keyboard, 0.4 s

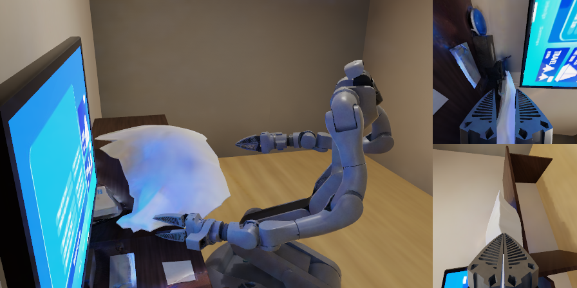R 107 640 1754, -97 15 21, 14 99 -5, 0. L -205 739 1175, -94 10 33, -10 -99 3, 54. Base. Camera 792, 0 34 94, 100 0 0

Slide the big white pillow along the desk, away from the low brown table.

L> a1 w9 x1
